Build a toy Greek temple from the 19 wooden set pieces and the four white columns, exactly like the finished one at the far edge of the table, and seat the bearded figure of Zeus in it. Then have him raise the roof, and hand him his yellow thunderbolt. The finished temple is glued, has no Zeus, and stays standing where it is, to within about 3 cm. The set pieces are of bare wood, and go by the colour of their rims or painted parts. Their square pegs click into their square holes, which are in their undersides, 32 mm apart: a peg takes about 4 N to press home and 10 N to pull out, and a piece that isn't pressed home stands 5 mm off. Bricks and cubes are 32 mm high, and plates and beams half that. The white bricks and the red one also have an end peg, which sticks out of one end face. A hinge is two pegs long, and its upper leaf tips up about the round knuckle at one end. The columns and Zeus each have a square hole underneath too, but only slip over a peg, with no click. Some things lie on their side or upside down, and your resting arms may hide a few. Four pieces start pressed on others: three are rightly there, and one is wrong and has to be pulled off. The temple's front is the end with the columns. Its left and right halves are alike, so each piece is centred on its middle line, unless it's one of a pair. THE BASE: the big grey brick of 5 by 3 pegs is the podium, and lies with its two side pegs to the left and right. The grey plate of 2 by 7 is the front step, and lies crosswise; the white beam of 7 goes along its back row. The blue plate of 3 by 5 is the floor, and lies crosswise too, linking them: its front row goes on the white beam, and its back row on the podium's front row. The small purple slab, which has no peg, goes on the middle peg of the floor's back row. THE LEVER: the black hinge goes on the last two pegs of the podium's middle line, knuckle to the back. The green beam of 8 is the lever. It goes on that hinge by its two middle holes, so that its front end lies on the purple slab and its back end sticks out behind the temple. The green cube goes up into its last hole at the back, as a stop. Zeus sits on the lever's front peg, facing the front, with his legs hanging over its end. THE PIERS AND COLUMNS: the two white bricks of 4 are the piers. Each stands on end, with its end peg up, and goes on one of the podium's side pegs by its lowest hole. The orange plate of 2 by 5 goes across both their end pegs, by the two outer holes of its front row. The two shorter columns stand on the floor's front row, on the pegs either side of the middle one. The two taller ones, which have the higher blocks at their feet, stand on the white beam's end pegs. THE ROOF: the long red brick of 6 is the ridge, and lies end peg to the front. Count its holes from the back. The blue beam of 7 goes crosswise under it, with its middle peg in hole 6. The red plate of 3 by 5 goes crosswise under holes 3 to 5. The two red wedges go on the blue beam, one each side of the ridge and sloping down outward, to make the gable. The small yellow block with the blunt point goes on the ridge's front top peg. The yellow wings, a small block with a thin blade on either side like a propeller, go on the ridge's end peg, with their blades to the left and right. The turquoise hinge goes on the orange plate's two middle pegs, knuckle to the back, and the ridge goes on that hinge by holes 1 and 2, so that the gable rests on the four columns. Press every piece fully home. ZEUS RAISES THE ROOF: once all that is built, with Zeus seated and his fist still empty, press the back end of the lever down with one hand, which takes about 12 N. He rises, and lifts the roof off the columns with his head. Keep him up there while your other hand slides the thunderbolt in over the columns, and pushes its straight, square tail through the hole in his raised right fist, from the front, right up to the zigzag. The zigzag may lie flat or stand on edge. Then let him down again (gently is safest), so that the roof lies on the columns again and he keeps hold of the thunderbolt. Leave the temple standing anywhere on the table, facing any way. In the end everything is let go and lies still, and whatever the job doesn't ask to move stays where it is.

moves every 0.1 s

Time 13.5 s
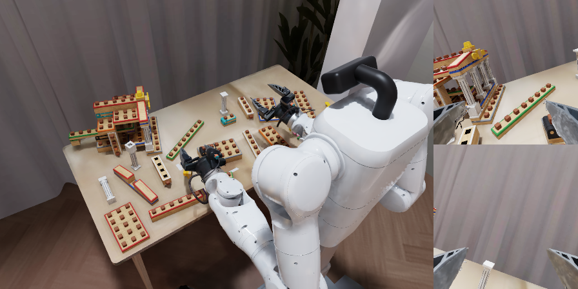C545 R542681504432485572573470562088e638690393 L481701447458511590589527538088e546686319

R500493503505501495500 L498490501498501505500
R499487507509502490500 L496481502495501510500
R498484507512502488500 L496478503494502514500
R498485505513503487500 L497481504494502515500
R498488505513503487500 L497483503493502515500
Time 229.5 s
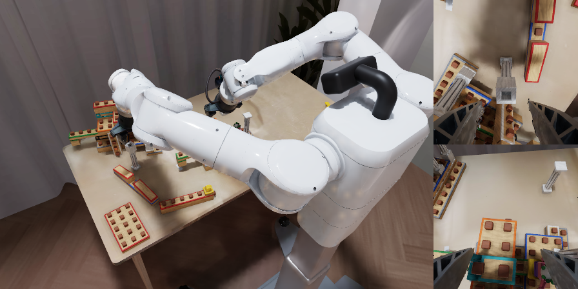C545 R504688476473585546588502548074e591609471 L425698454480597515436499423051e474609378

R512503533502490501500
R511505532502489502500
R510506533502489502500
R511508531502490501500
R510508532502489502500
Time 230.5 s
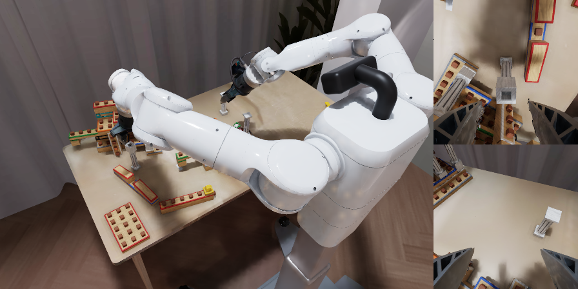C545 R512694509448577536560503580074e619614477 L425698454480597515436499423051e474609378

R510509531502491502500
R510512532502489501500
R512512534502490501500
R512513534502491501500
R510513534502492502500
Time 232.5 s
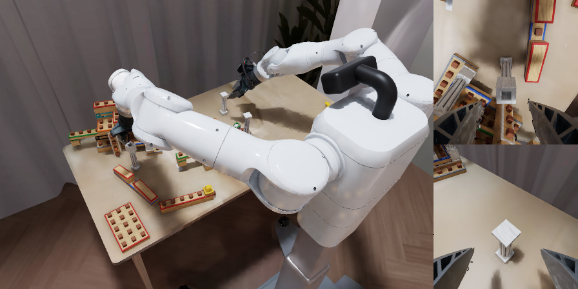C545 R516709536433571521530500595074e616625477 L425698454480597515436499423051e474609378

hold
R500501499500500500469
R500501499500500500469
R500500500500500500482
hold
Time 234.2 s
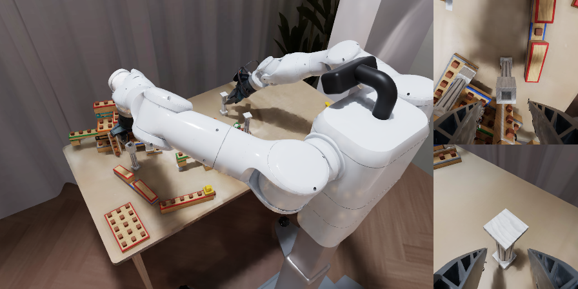C545 R512721538433571521529500596045e606634475 L425698454480597515436499423051e474609378

R496508500
R496507501
R496506501
R496506501
R497505500
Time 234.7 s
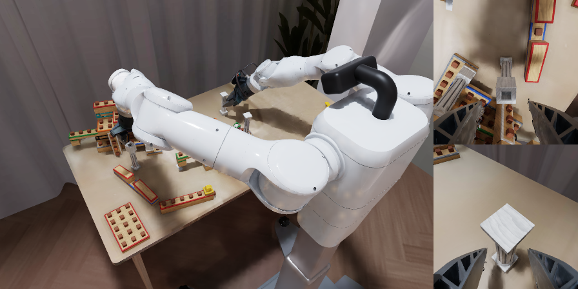C545 R510725538433571521529500596045e602637474 L425698454480597515436499423051e474609378

R498502500
hold
R499499500
R498499499
R498499499
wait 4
R500500500500500500460 L502501499503500504492
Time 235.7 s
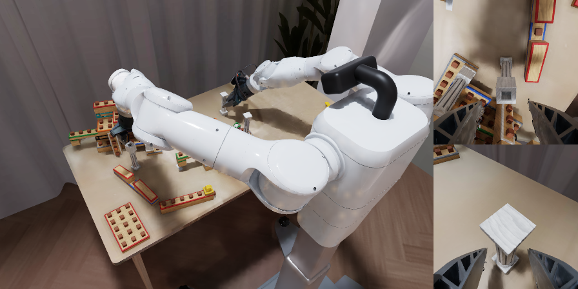C545 R510725538433571521529500596038e601638473 L425698455478596517437499423050e473608377

R500500500500500500460 L503503498506500507492
R500500500500500500470 L506505494506501507500
R500500500500500500481 L507505495506501507500
R500500500500500500481 L507505496506501507500
R500500500500500500481 L506505496506501507500
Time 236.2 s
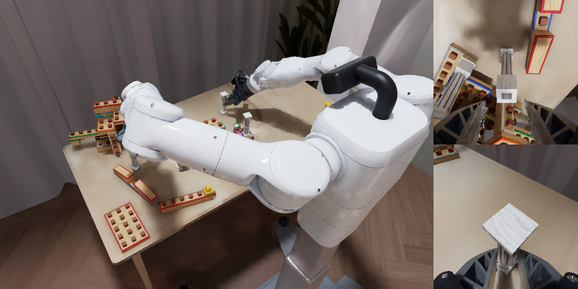C545 R510725538433571521529500596020e602637474 L426699453465589528436500423044e470606368

R501485500 L505505496505501507500
R501470500 L505504496505500507500
R500471503 L504503497503500505500
R510476502 L503503497503501504500
R523478500 L502501498504500505500
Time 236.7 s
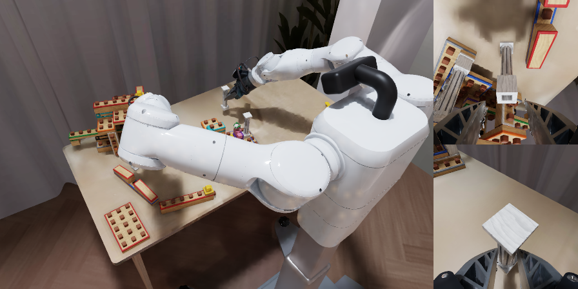C545 R513715538432571520529501596019e609630476 L427700452456582536436499423044e469606363

R529474504501502500490 L503503497504500504500
R530478501 L503503498504501505500
R532483498 L502504497504500505500
R535485499e539492498 L504505496503500505500
R522490500e525498498 L503503497502500503500
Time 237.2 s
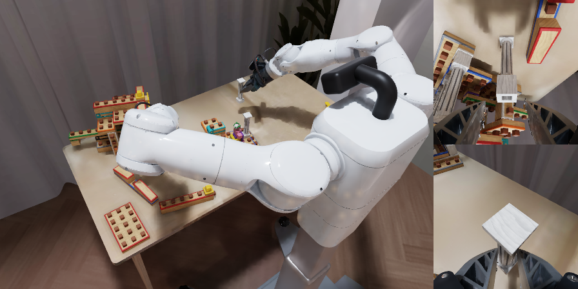C545 R529706538433571522530500595019e628622477 L428701452449575542436500423044e468607360

R518491494500502501490 L503503497502500503500
R525492486 L501502497503500504500
R533489485 L503505496504500504500
R519493491 L502504497502500503500
R515496486 L503504497501500503500
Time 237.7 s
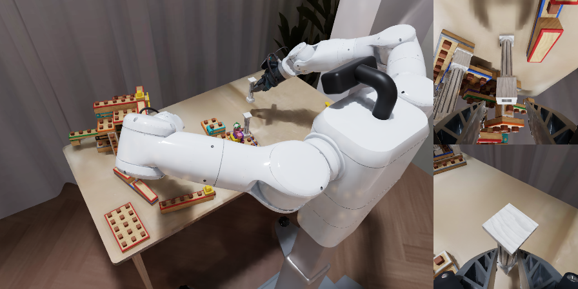C545 R539703532433571522532500595019e641620474 L429702451444569546437500423044e468609359

R520496477500501500490 L501502499503500505500
R526496473 L503504497504501505500e498509495
R514497482 L503504497502500503500e498508495
R511498481 L502503498502500502500
R515498474500501499490 L502500501504501504500
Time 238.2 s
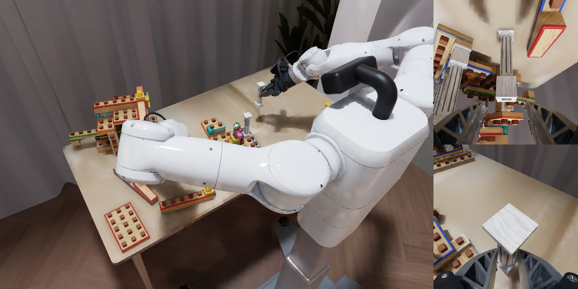C545 R548701521433571523533500594019e653620469 L429702451439562550436500423044e467611358

R519499467e531508482 L503503498504500505500
R510498479e520507488 L502505497502500503500
R507499479500501501490 L503504498502500503500
R510498472 L502502498504500505500
R513500464 L504505497504500505500
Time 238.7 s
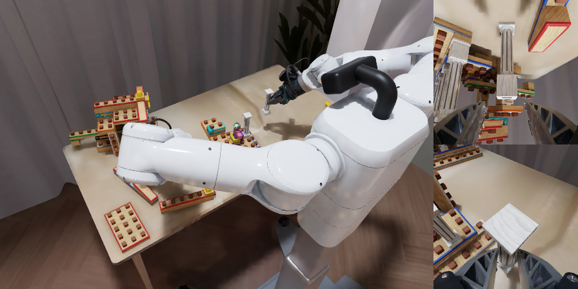C545 R553701509434571525535500594019e663622462 L430703450435554554437500423044e467613358

R508501477 L502505497
R504501477500501500490 L502504498502500502500
R505500470 L501502499503500504500
R505501460 L502505498503500505500
R504501476 L502504499502501503500
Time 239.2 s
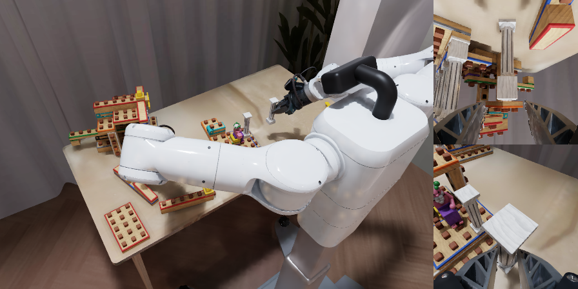C545 R556700493434570525535500594019e670623457 L431704450431545557437500423044e467617361

R496500477499501500490 L501504498502500503500
R489499473 L500502498504500505500
R484499464 L502505497504500506500
R478500470 L500507498503500505500
R473500476500500500490 L499508501503500504500
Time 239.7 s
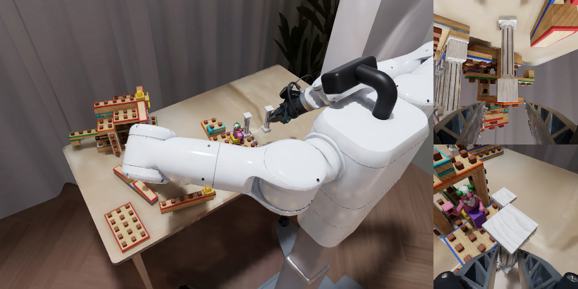C545 R549700481434571526538500593019e666623460 L431706450428535560436500423044e468620364

R474500481 L497506501503500504500
R481499486e482507513 L498505500501500503500e500512498
R487505492500501500490e487510509 L498504500501500502500e499513495
R491511494 L497503500502499502500
R493512495 L498503501
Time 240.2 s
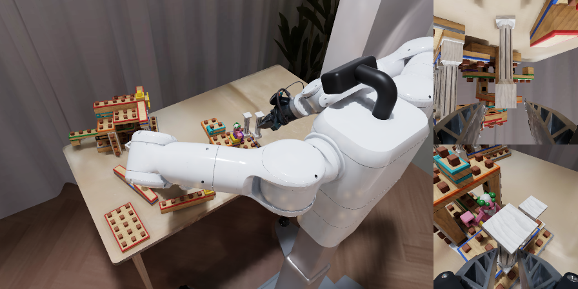C545 R540702475434570527538500592019e656626467 L430708450426530560437500423044e468625364

R495510498 L499503502501500502500
R497509498 L499501501e500509495
R498508499 L499502500501500501500e499510492
R497508499 L498502499
R497508499 L498501501501500501500
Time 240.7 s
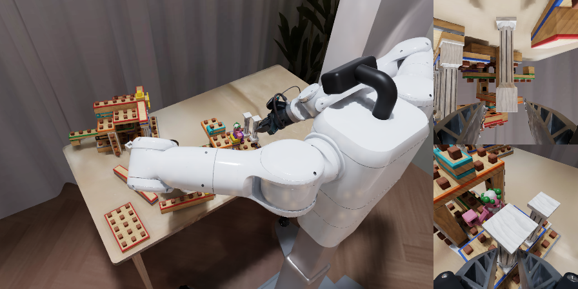C545 R538706473434570527538500592019e653627469 L430709450426528561437500423044e468629363

R498507498 L498501501
R499505499
R500503501 Le500506495
R501502501 Le500506494
hold
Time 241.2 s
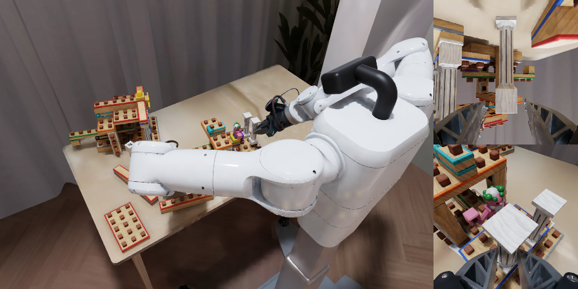C545 R537707473434570527538500592019e651628470 L430709451426527561436500423044e468630363

hold
hold
hold
hold
hold
hold
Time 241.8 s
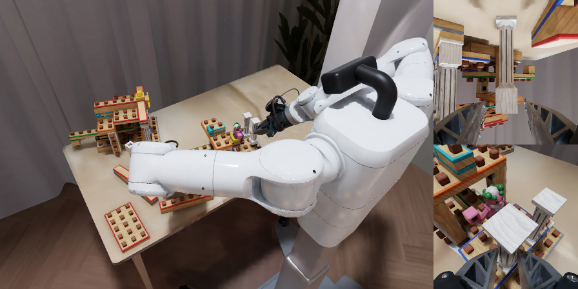C545 R538707473435571527538500592019e651628470 L430709451426527561436500423044e468631362

hold
R501503501
R501506501500501500490
R501509500
R501508499
R501507500
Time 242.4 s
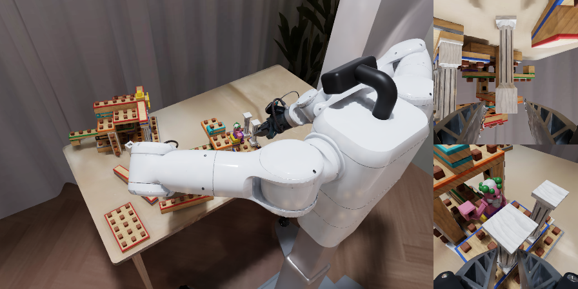C545 R538710473435570528539500592019e651629470 L430709451426527561436500423044e468631362

R500507500
R500506500
R500503499
R501502499
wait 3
R500504500
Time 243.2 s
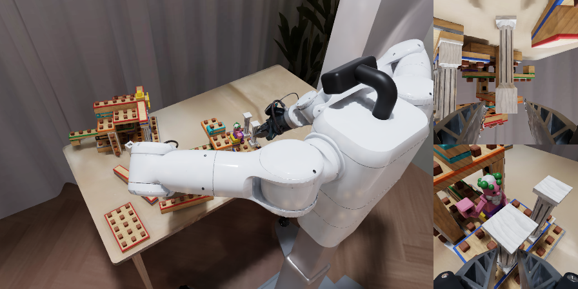C545 R538712474435570528539500592019e650630470 L430709451426527561436500423044e468631362

R500506500
R501506500
R501506499500500499490
R502506499
R503506499499501499490
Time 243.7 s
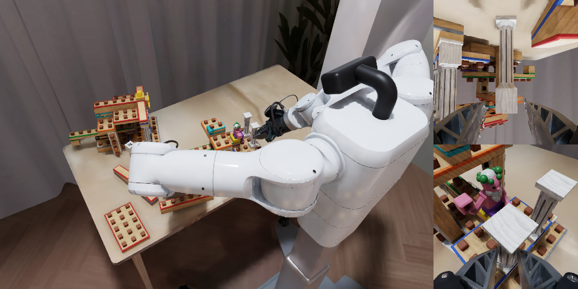C545 R538713474435570528539500592020e649630470 L430709451426527561436500423044e468631362

R500500500500500500490
hold
R501500500
hold
L492497507501500501508
L485495512501500501508
L484495513501500500505
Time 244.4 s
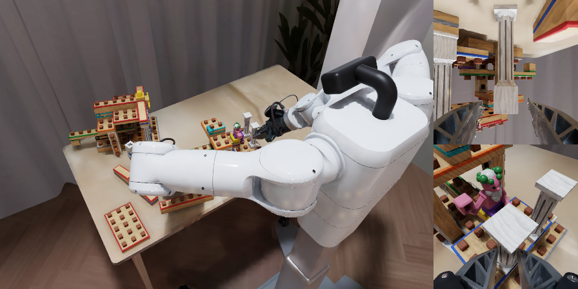C545 R538713474435570528539500592019e649630470 L426708454425526561436500423051e468631363

L489497509
L493503507
L495507506e502510501
L496508504e502511499
L496506503
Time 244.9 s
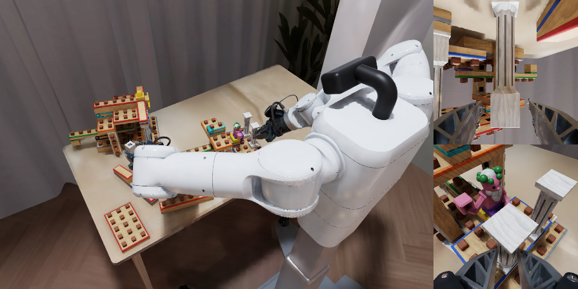C545 R538713474435570528539500592019e649630470 L422710456425526561436500423052e469634364

L497505503
L497505504
L497506504
L498504503
L500502501
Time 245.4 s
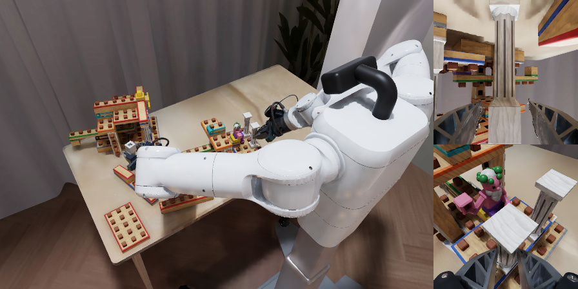C545 R538713474435570528539500592020e649630470 L421712458425525561436500423052e470636366

hold
hold
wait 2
R500500500500500500514 L501501501500500500460
R500500500500500500513 L501501501500500500460
R499500500500500500510 L500500500500500500462
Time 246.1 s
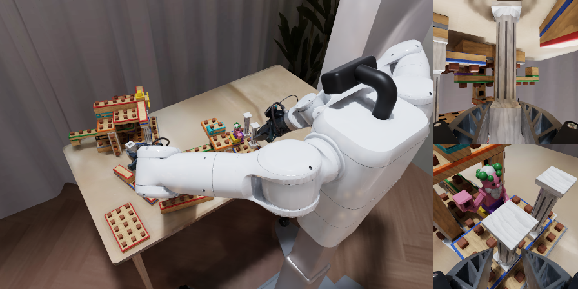C545 R538714473435571528539500592030e650630470 L421713458426526562436500423028e470637366

R498498500 L499500499500500500473
R498498500 L499500500500500500473
R498498500 L500500500500500500473
R498498500
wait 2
R507492497
R515484494500500501500
R516477494502498504500 L500483500500500498490
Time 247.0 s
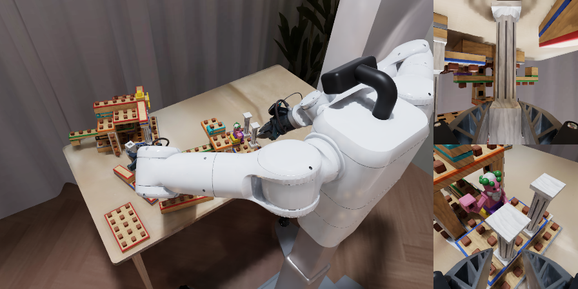C545 R541709472433569528539499592031e655629467 L421712458426526562436500423028e469635364

R513474493502495506500 L500466500500500496490
R511473495503493508500 L502452502500499489490
R508471497504492510500 L508450503500498483490
R506472498503492510500 L510446506502499482490
R503472500504492509500 L511450505501499481490e499481469
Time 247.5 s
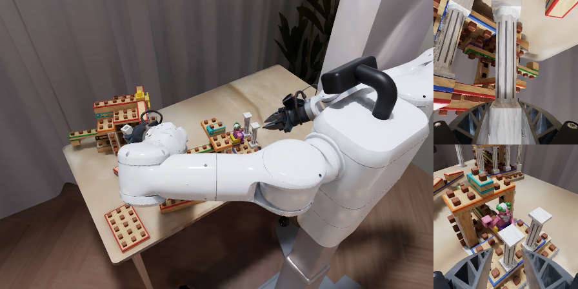C545 R545694470420556521525499597031e670625456 L423690457433546559441514421028e466621352

R501473501504493509500 L509451504501499481490e500486474
R500473501504493510500 L508451505501499482490
R500474502505492510500 L508453504501498482490
R500475504505492510500 L509454504501498482490
R499475505504492510500 L511457504501498482490
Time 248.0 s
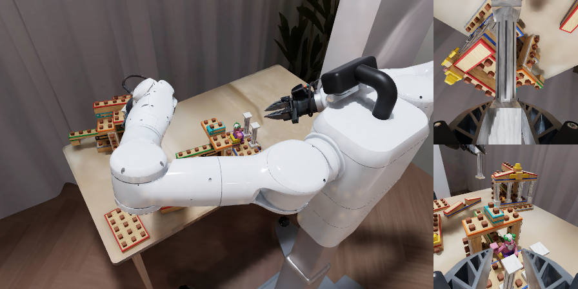C545 R544680469408538511510494599031e677624448 L429669459452567556452533419028e467614344

R499475505504493510500 L513458504501498482490
R498476505505493510500 L518462505500498482490
R498476504505492510500 L521464506500498483490
R498477504504492509500 L526470508501498483490e500496510
R498477505504493509500 L529474508501498482490e500498511
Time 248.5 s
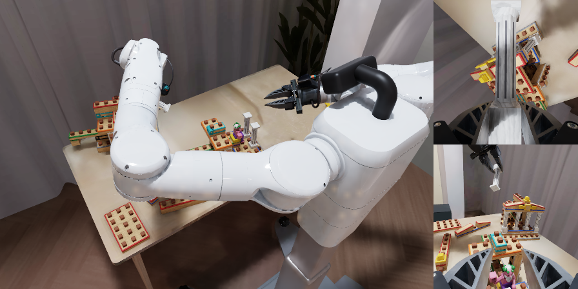C545 R542667470402520499496488599031e678623447 L441652461475580554469546417028e467609347

R497477505505493510500 L533482508500499482490
R497478504505492510500 L533485508500499483490
R498487503503495505500 L520491505500499489490
R497487504502496505500 L520494505500498489490
R495481503503493508500 L530496506500498485490
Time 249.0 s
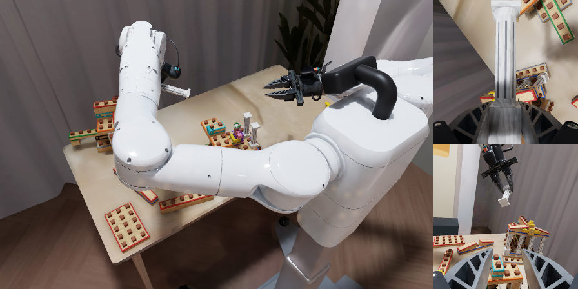C545 R540657471401506488487480597031e676623449 L457648464497585553485552416028e468608352

R497486504503495506500 L523496506500499490490
R496487505503496506500 L522498505500499489490
R494482504504494508500 L531499506500498485490
R495487504503495505500 L523500505500499489490
R492490507503495505500 L524499505500499489490
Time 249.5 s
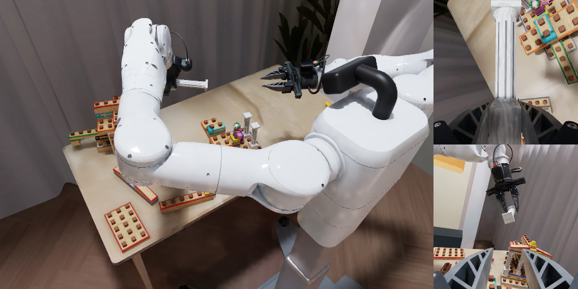C545 R538649472403495478480473594031e671624455 L470647466514584553499553416028e468608355

R487489508503494508500 L531499506500498485490
R488492507503495506500 L526499505500499489490
R490500509503495505500e483510514 L526500505500500489490
R488502512503494507500e478514517 L533499507500499486490
R490504512502496506500 L528500506500499488490
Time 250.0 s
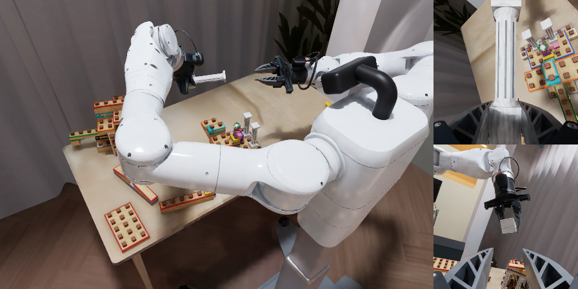C545 R531646476407484467474465590031e661627464 L485647469533579553513551415028e467611357

R490506511502496505500 L528500506500499489490
R489506509502495505500 L531501507500499487490
R488507508502496505500 L532502506500500488490e499513506
R494505506501498503500 L516501503500499494490e499510503
R495504501501498501500 L514500503500500495490
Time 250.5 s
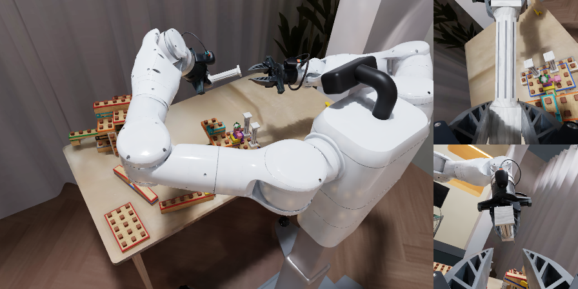C545 R527648479411478460471460587031e651630469 L498648471545572553523547415028e467615359

R494502499501498502500e494511501 L516501504500500494490
R493502498501498502500e494513501 L516504503500499494490
R495503499501499502500 L513503503500499495490
R496502499 L511502502500500496490
R497502500 L509501502
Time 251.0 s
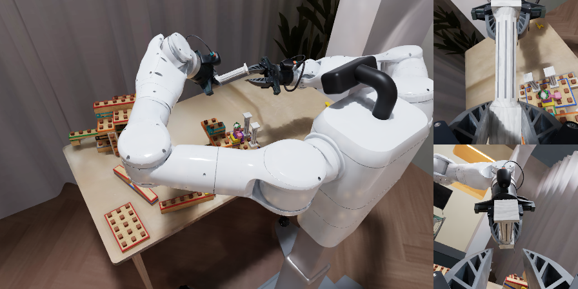C545 R524648478413476457470457585031e648634470 L504650472551568553528545415028e467617360

R497502500500499501500 L508501502501500497490
R497502499e497511499 L508500502501500497490
R497502499500499501500e498512498 L507501501500500497490
R498501500 L507500502
L504500501
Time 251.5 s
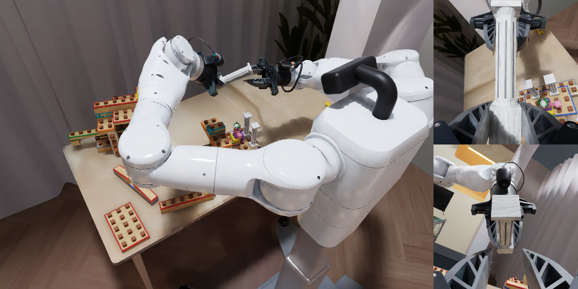C545 R522648477414474456470457585031e647637470 L508651473553566553530544415028e467618360

L502499501
R501502501
R501502501
hold
hold
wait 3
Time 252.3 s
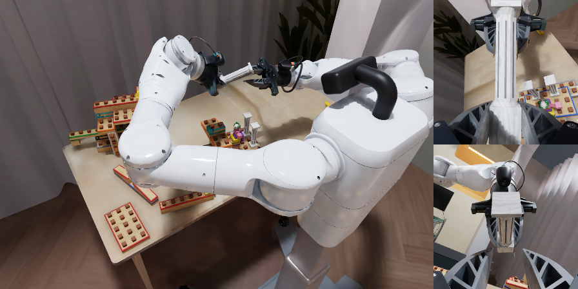C545 R522648477414475456470457585031e646637470 L508650473553566553530544415028e467618361

R490498496501500501513
R482497493502500501513
R486496492501500501507
R489495495
R489496494e496510499
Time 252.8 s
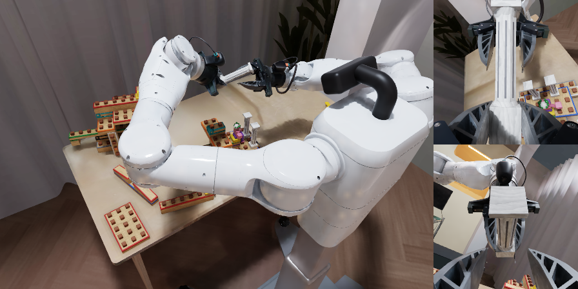C545 R516647475414475456470455584043e644638471 L508650473553566553530544415028e467618361

R489495493e496511498
R495497497
R495498497
R494498497
R493497496
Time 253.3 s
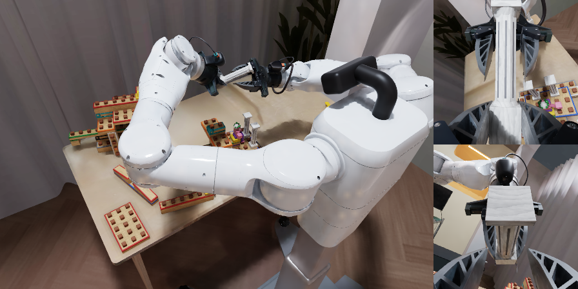C545 R513646473414474456470455584043e642641471 L508650473553566553530544415028e467618361

R493497496
R493497496e497508499
R495497497e498508498
R498498498
hold
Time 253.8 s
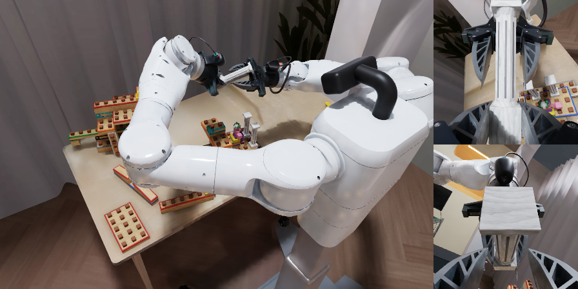C545 R511645472414474456471455584043e641643471 L508650473553566553530544415028e467618361

hold
hold
hold
R499500500500500500460
R500500500500500500460
R500500500500500500471
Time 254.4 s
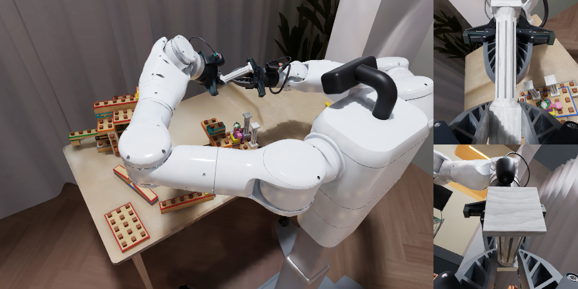C545 R511645472414474456470455584020e641643471 L508650473553566553530544415028e467618361

R500500501500500500481
R500500501500500500481
R500500501500500500481
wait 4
L500500500500500500515
L500500500500500500515
L500500500500500500512
hold
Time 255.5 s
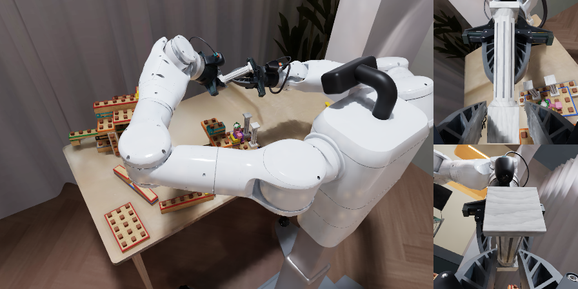C545 R511646472414474456470455584020e641643471 L508650473553566553530544415042e467618360

L492490492
L484480484
L486483490
L487495485500504505500
L482501475500509509500
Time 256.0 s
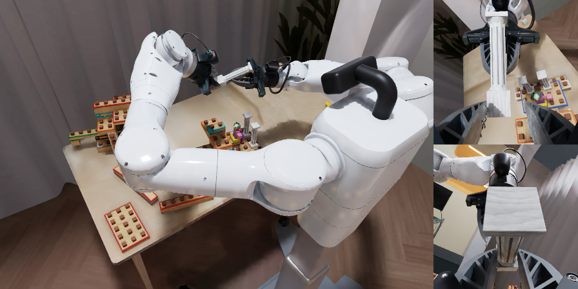C545 R511645472414474456470455584020e641643471 L503645467553568551526544414042e467616356

Re501506497 L481500478501507508500
Re501507497 L485510479501507508500
L486520476500510511500
L489518481500508508500
R506512496500500495490 L491519482500509508500
